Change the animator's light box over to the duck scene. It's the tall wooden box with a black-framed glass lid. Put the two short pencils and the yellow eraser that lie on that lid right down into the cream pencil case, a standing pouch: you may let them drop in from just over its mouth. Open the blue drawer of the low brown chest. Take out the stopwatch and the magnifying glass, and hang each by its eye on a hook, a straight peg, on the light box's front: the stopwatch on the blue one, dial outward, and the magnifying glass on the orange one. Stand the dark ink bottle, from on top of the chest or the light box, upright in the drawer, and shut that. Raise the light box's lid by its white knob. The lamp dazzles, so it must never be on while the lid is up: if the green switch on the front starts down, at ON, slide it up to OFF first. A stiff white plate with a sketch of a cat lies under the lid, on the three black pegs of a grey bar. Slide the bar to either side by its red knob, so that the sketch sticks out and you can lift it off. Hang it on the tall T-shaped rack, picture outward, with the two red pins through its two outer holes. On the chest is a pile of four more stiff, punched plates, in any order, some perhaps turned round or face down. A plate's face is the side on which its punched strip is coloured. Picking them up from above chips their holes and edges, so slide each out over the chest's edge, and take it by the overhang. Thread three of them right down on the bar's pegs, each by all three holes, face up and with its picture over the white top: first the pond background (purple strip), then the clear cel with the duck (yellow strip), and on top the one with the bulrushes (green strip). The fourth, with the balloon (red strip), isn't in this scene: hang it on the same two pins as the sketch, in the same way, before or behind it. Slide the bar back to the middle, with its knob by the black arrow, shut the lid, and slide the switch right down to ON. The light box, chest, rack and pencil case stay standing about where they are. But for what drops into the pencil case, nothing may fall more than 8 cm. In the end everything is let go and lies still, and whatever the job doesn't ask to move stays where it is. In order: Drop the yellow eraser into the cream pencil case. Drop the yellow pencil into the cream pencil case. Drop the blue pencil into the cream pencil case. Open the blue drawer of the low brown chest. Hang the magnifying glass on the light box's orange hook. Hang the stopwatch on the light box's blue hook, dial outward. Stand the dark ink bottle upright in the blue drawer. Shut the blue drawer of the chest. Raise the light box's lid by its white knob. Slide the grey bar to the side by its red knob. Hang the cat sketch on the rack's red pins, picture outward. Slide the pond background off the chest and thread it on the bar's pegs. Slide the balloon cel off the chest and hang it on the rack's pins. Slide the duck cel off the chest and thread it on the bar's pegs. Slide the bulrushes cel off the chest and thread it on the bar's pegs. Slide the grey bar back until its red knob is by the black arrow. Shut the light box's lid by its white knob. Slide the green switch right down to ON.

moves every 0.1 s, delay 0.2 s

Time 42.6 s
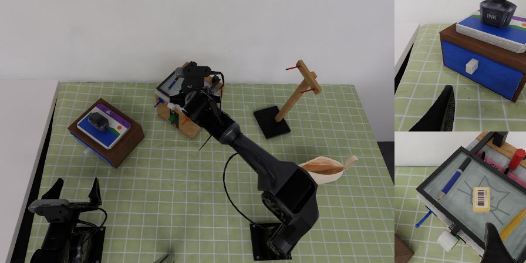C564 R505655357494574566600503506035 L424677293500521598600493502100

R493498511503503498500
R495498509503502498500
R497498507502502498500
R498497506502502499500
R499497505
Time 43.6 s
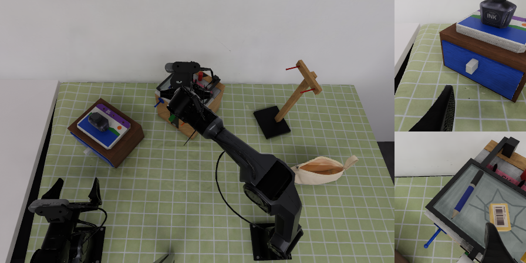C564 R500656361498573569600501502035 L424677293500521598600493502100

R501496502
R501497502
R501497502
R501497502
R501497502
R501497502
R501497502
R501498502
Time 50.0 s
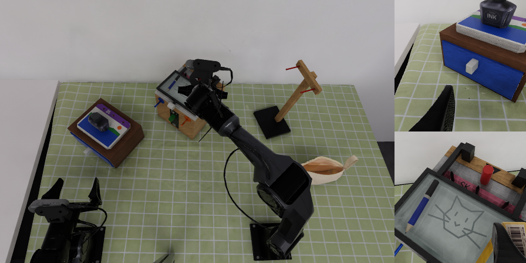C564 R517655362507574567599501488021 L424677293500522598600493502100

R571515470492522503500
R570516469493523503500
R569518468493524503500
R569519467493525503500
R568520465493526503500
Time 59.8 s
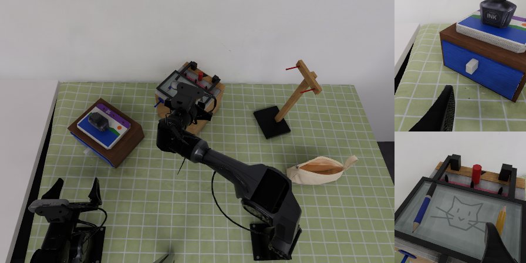C564 R509658355528551581595500468035 L424677293500522598600493502100

R500495499
R500496499
R500496499
R501497499
R501497499
R501497499
R500497499
R500497499
R501497499
R501497500
R501497500
R501497500
R501497500
R501497500
R501497500
R501498500
R500498499
R500499499
R504505508501499500496
R507511516
R508515520501498501500
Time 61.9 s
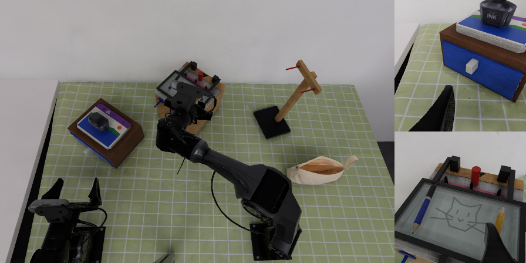C564 R509657355529550582595499467033 L424677293500522598600493502100

R508517520
R505518516
R503518512500498500500
R502517507
R500516504
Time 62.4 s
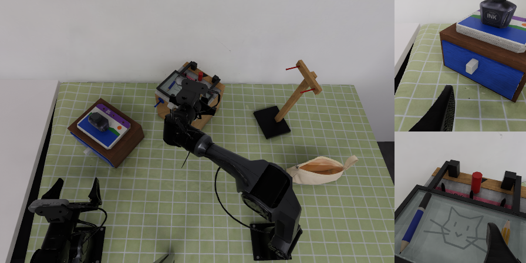C564 R512661362527549583595500469031 L424677293500522598600493502100

R500513502
R500511502
R500510501
R500510501
R500509501
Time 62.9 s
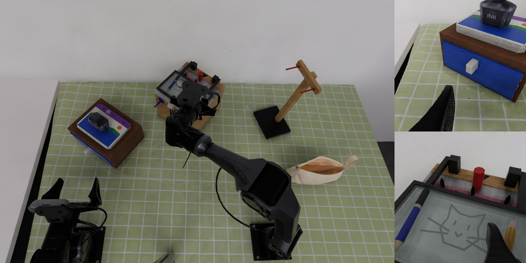C564 R513663362527549583595500470031 L424677293500522598600493502100

R500508501
R500507501
R500507501
R500507501
R500506501
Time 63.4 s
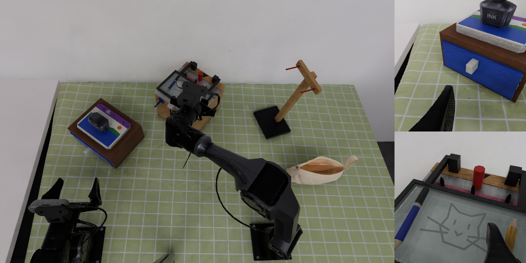C564 R512664362526549583595500470031 L424677293500522598600493502100

R500504501
hold
hold
hold
R500500500500500500495
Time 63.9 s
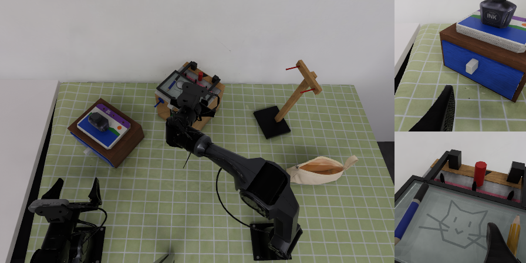C564 R512666363526549583595500470031 L424677293500522598600493502100

R501500500500500500495
R500500500500500500490
R500500500500500500490
R500500500500500500490
R500500500500500500490
R500500500500500500492
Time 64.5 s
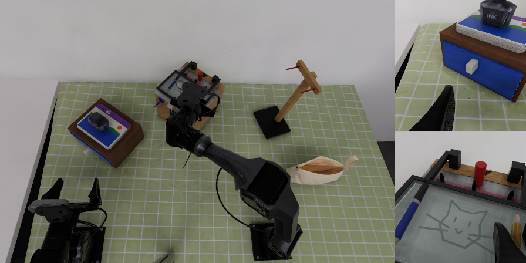C564 R512666363526549583595500470016 L424677293500522598600493502100

R500500500500500500494
R500500500500500500495
R500500500500500500495
R500500500500500500495
R500500500500500500505
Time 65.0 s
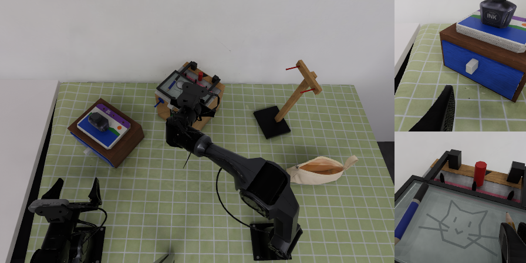C564 R512666363526549583595500470007 L424677293500522598600493502100

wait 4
R506488497499501501500
R512476494498502501500
R533473486496505503500
R552473478494508505500
R567483473493512506500
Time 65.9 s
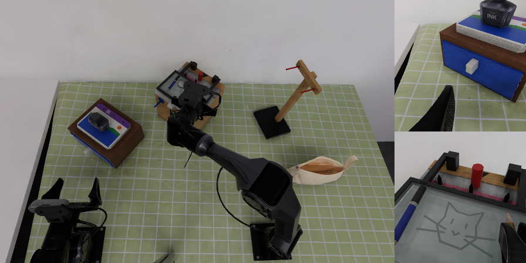C564 R515662362526551582595500469007 L424677293500522598600493502100

R574493471492514506500
R574501470491515506500
R573505469491516507500
R572507469492518507500
R571509468492519507500
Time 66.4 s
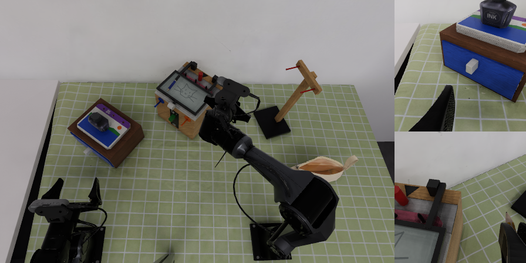C564 R542657353535560572588504454008 L424677293500522598600493502100

R570511466493520506500
R569513464493520506500
R568514462493521506500
R567514461493522507500
R565514459494523507500
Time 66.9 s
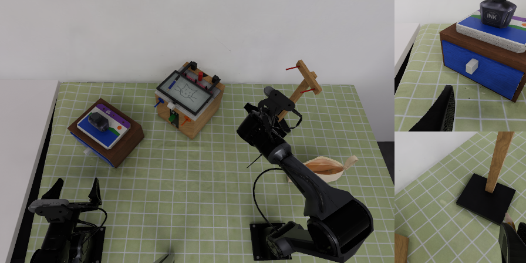C564 R576662340549570552569506428008 L424677293500522598600493502100

R563514458494524507500
R558513458495523506500
R555512459495522506500
R548509462496519505500
R542507466496516504500
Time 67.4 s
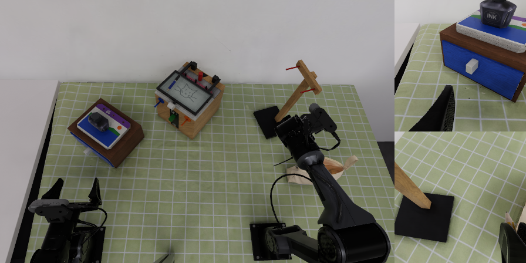C564 R604667324557577527539504408008 L424677293500522598600493502100

R534506472497512503500
R529506476498510503500
R522509482499507502500
R517511486500505502500
R510512492500503502500
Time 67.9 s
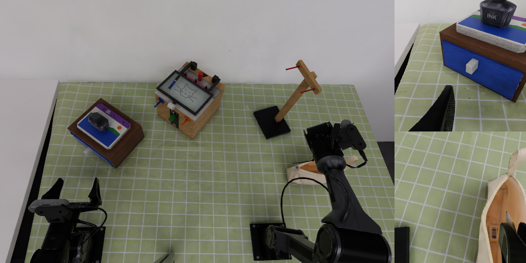C564 R621671312559580511519500402008 L424677293500522598600493502100

R505513496
R501512499
R500512500
R500509501
R500506501
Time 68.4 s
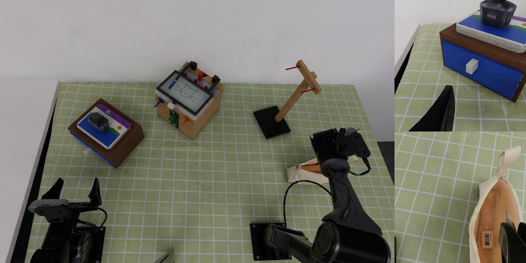C564 R623675309558581510517500401008 L424677293500522598600493502100

R500505500
R500504500
R500504500
R499503501
R499502500
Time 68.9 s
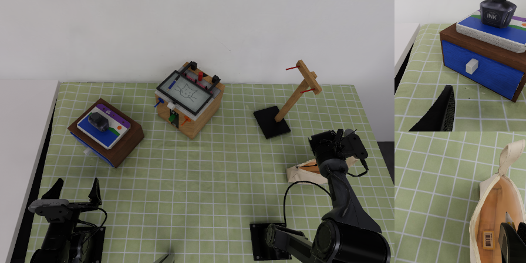C564 R623677309558581510517500401008 L424677293500522598600493502100

hold
hold
R499501501500500500524
R499501501500500500524
R499501501500500500514
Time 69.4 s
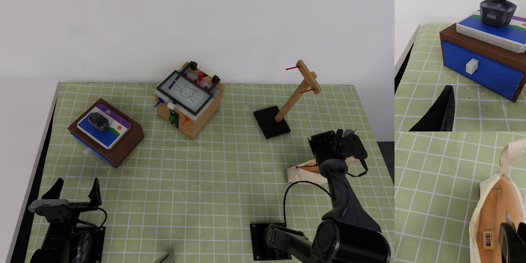C564 R623677309558581510517500401017 L424677293500522598600493502100

hold
hold
hold
hold
hold
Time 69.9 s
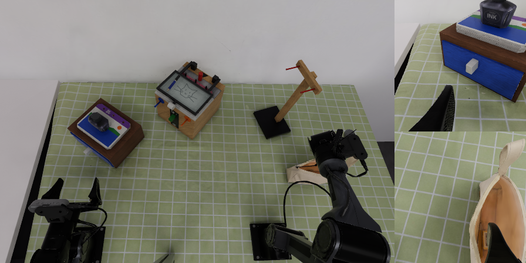C564 R623677309558581510516500401030 L424677293500522598600493502100

hold
R491488508500495500500
R482476515500491499500
R463474529501483499500
R448478537502477499500
R437484539502474499500
R433487538502473499500
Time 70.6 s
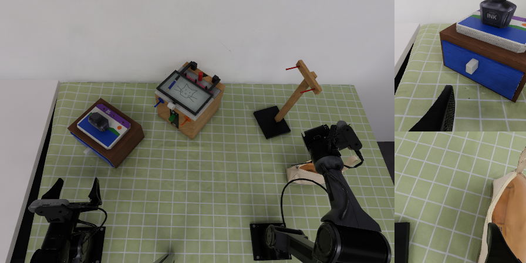C564 R613672318557580520533500406030 L424677293500522598600493502100

R431488535502474499500
R431490533501475499500
R430489532501476498500
R430488531501477497500
R431487531502478496500
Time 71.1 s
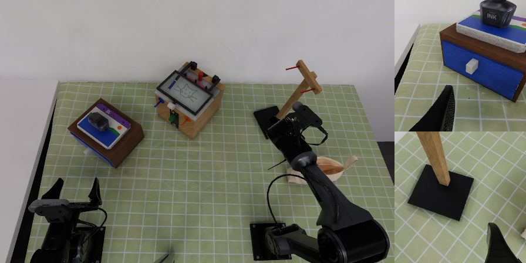C564 R586669332546579541564502423030 L424677293500522598600493502100

R432485531503479496500
R432484531505480496500
R431484530505481496500
R431484530506483496500
R431483530507484496500
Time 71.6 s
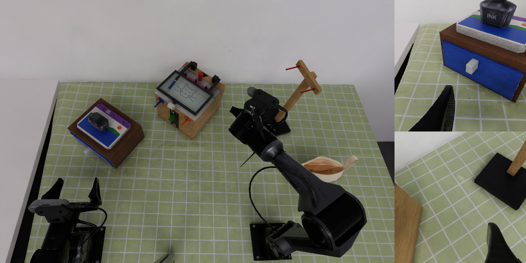C564 R553665346533574558587501450031 L424677293500522598600493502100

R431483530508485496500
R432483529509485496500
R435483526509486496500
R438484524509488496500
R444485522509490497500
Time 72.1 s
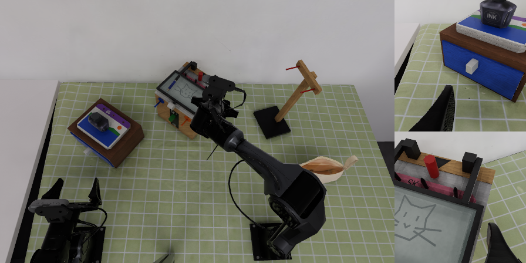C564 R522661358520566572596501472031 L424677293500522598600493502100

R451486519509491497500
R460488515508493498500
R466488512508494498500
R472489510507496499500
R476489509506496499500
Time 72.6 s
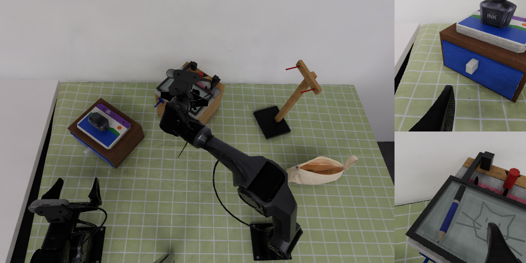C564 R500659365512557581599500485031 L424677293500522598600493502100

R482490507505497499500
R486490505504498499500
R489490504503498500500
R492491503503499500500
R495491502
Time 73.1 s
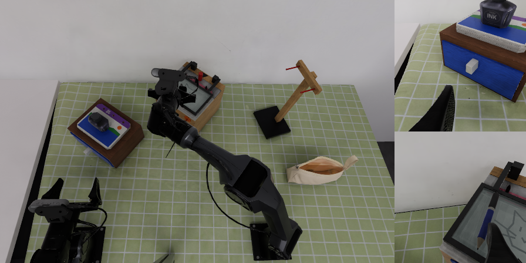C564 R491658368508552585599500490031 L424677293500522598600493502100

R497492501
R498492501502500500500
R498491501
R499491501
R501492500
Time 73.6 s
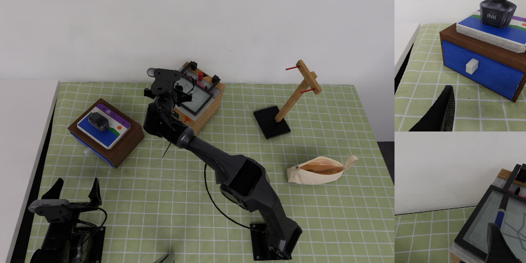C564 R489658368508551586600500491031 L424677293500522598600493502100

R502492500
R502492500
R502492500
R502492500
R502492500
R502492500
R502492500
R502492500
R502492500
R502494500
R501496499
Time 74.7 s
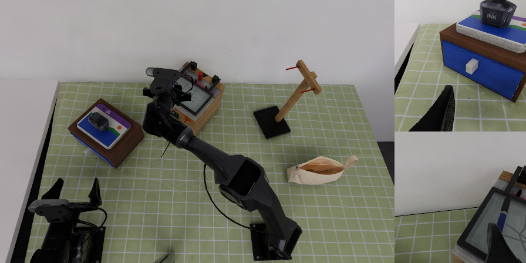C564 R489657369508551586600500491031 L424677293500522598600493502100

R501497499
R501497500
R501497500
R501497499
R501497499
R501497500
R501497500
R501497499
R501497499
R501497500
R501497500
R501497500
R502503509
R504508518
R505512523501500499500
R506513524
